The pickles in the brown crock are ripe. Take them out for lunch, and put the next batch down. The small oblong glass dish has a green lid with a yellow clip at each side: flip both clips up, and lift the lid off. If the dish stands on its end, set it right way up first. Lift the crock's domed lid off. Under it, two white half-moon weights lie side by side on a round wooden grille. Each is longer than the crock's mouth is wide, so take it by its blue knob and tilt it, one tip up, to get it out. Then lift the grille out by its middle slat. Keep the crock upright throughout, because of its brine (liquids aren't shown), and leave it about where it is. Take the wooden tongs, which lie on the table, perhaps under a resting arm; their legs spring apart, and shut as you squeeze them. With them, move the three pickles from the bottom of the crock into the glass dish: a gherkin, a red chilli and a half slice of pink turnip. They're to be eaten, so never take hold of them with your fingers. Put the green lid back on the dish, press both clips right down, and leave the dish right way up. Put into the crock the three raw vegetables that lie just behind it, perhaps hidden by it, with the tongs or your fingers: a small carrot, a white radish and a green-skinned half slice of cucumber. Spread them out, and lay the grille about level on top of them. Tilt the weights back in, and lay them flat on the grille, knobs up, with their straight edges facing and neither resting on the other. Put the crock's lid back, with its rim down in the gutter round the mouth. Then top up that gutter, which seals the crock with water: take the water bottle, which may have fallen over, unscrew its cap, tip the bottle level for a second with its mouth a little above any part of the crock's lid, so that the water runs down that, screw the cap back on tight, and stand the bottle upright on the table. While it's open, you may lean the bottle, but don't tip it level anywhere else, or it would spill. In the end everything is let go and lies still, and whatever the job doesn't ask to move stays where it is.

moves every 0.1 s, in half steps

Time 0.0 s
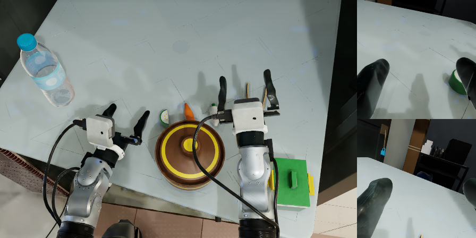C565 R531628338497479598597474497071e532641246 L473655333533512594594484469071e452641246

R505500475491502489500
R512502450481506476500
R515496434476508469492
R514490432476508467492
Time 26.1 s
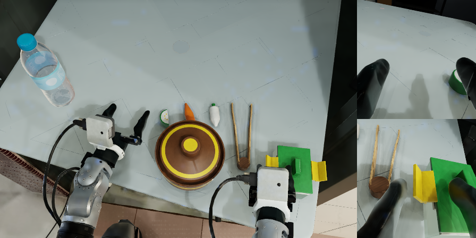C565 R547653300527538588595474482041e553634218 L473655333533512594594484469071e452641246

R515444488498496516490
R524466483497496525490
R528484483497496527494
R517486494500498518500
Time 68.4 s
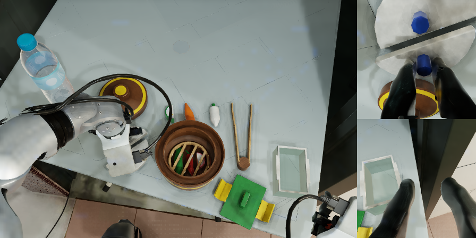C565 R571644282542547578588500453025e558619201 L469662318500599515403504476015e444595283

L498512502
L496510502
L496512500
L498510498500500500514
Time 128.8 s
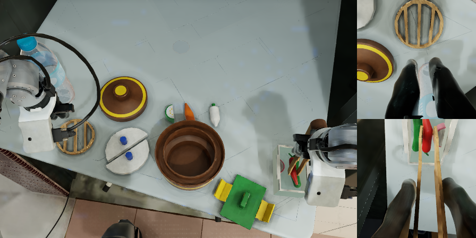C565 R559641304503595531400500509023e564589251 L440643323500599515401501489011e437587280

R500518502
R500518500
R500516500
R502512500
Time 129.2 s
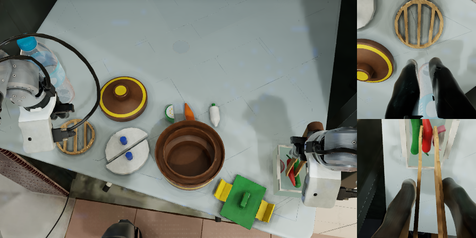C565 R559643304503595531400500509023e564590251 L440643323500599515401501489011e437587280

R502508500500500498509
R502506500
R502504500
R502504498
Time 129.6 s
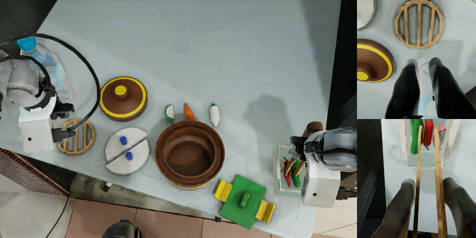C565 R559644305503595531400500509024e564590251 L440643323500599515401501489011e437587280

R502504498
R502504498
hold
hold
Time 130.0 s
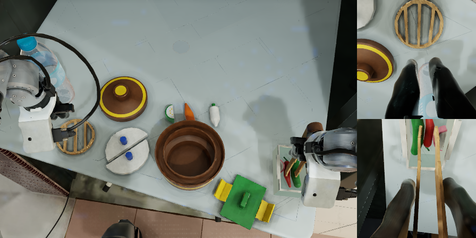C565 R559644304503595531400500509024e564590251 L440643323500599515401501489011e437587280

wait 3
R500490500
R500478500
R500466500
R498460500
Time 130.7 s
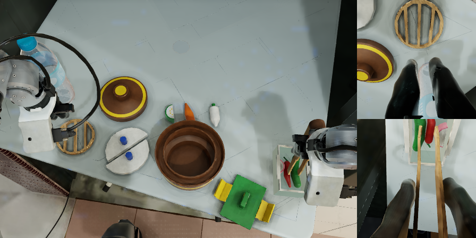C565 R559640305504595531400502508024e564589252 L440643323500599515401501489011e437587280

R500466498500500502490
R502474498
R500480498500500502478
R500480500500502502480
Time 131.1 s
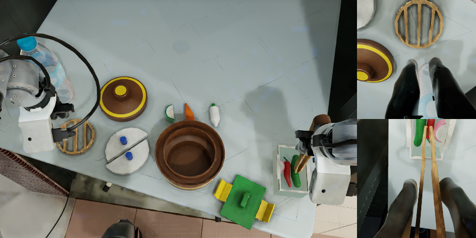C565 R559636304504595531400501508021e563587252 L440643323500599515401501489011e437587280

R478474517502498502507
R455468531504496502507
R461478527504496502506
R459494529504498504500
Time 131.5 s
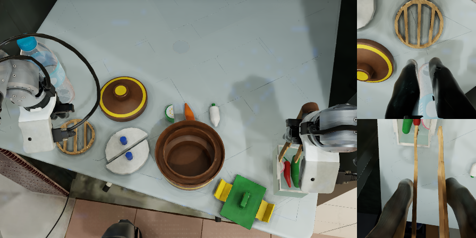C565 R553633308503594533400502505028e560585256 L440643323500599515401501489011e437587280

R450504538506496501500
R443506543506494503500
R446508542506496503500
R445508545506496501500
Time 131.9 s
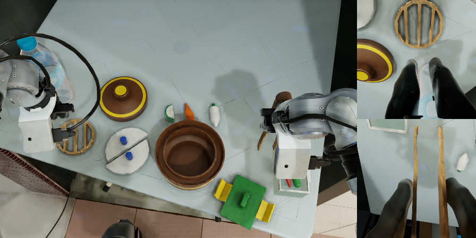C565 R542634315500594535400500499028e556587262 L440643323500599515401501489011e437587280

R447506544508496501500
R449506544508496501500
R451506546508496501500
R451506544508496501500
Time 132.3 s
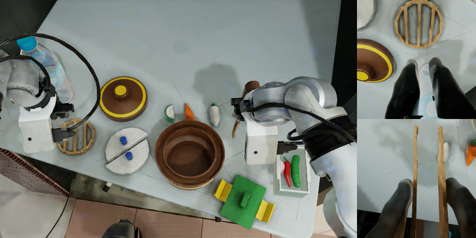C565 R531637323497592538400499494028e549588268 L440643323500599515401501489011e437587280

R475500531
R483498526506500499500
R483498524
R479498525504498500500
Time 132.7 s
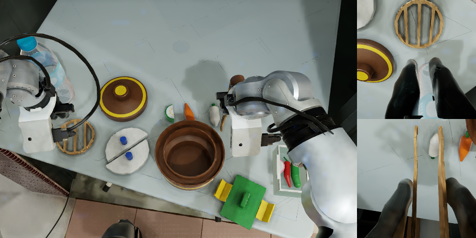C565 R526638327496592540400499492028e543589271 L440643323500599515401501489011e437587280

R484494522
R490494517
R492494515504500500500
R492494515
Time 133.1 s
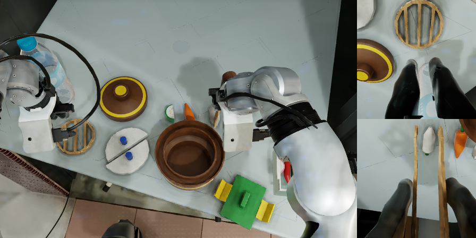C565 R522639329495591540400499491028e539590273 L440643323500599515401501489011e437587280

R492492515506500497500
R492492515
R495492513504500500500
R501490510
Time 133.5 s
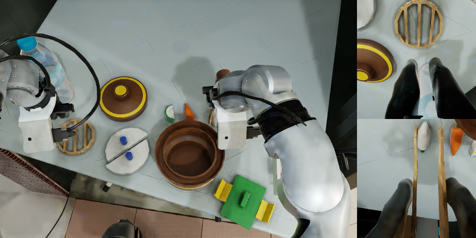C565 R520639331495591541400499491028e537590274 L440643323500599515401501489011e437587280

R505490507
R505490506
R505490506
R505490506
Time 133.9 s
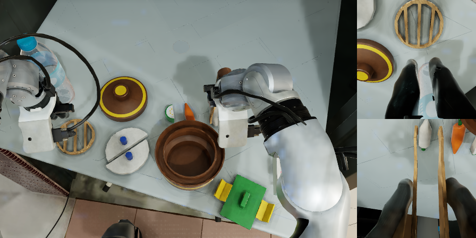C565 R521639331495591542400499491028e537590274 L440643323500599515401501489011e437587280

R502494502
hold
hold
hold
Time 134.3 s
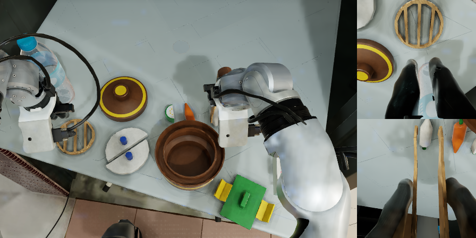C565 R521638331496591542400500490028e537590274 L440643323500599515401501489011e437587280

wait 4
R498510514514502500500
R497518527527504503500
R491530527525502505500
R488530521519500504500
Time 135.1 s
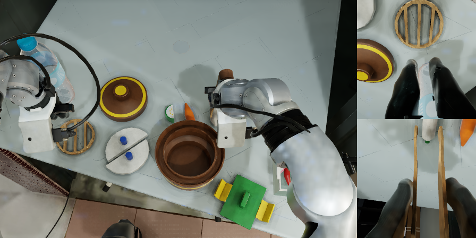C565 R521642335496585552400499493028e541593273 L440643323500599515401501489011e437587280

R492522515512500503500
R495522507506500501500
R496520502
R498522500
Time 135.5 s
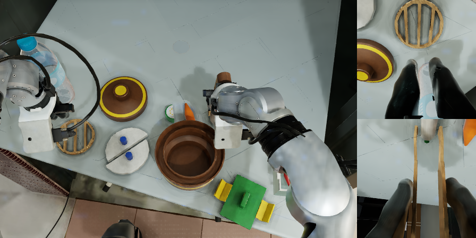C565 R521645336496583556400499493028e541596273 L440643323500599515401501489011e437587280

R496522500
R498522500
R498516500
R498514500
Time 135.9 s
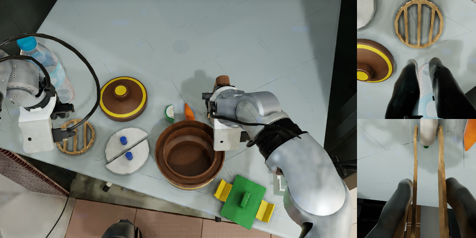C565 R521648336495583556400499493028e541597273 L440643323500599515401501489011e437587280

R498514498
R498512498500500500472
R498508498500500500472
R498506498500498500476
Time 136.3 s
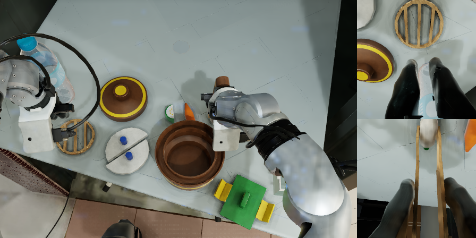C565 R521649336495583556400499494025e541598273 L440643323500599515401501489011e437587280

R498506498498498500476
R500506498498500500476
R500506496
R498504496
